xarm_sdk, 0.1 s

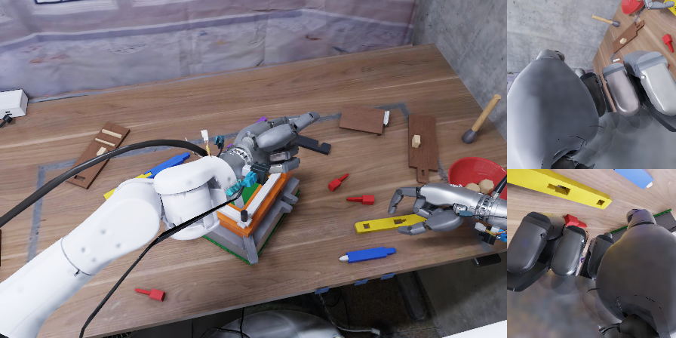R 370 -306 99, -1 65 -76, -100 1 2, 34, tips -33 -136 248, -31 -180 250, -8 -135 151, 11 -139 143, 32 -146 135. L 479 -112 361, 14 -98 12, 54 -2 -84, 26, tips -21 149 240, -20 183 240, 0 141 147, 18 145 139, 35 150 128. Camera 48 86 883, 55 -12 -83, -21 -98 0
right.set_servo_cartesian([370.3, -306.2, 99.0, 178.6, 40.8, -91.6])
right.set_gripper_position(302)
right.move_thumb(-32.5, -135.7, 248.2)
right.move_index(-31.1, -179.8, 250.2)
right.move_middle(-8.2, -134.8, 151.3)
right.move_ring(11.0, -138.5, 142.9)
right.move_little(32.3, -146.0, 135.2)
left.set_servo_cartesian([478.9, -111.8, 360.6, -81.9, 32.0, -167.3])
left.set_gripper_position(233)
left.move_thumb(-21.2, 149.5, 239.5)
left.move_index(-20.5, 182.9, 239.8)
left.move_middle(0.2, 141.2, 146.5)
left.move_ring(17.9, 144.5, 138.5)
left.move_little(35.4, 150.0, 128.3)

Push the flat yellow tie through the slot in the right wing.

right.set_servo_cartesian([379.4, -335.8, 98.5, 178.3, 37.3, -93.3])
right.set_gripper_position(327)
right.move_thumb(-32.4, -136.1, 248.1)
right.move_index(-31.0, -179.3, 250.1)
right.move_middle(-8.3, -134.9, 151.3)
left.set_servo_cartesian([490.7, -132.0, 356.3, -83.3, 36.8, -170.1])
left.set_gripper_position(221)
left.move_thumb(-21.2, 149.4, 239.6)
left.move_index(-20.4, 182.4, 239.6)
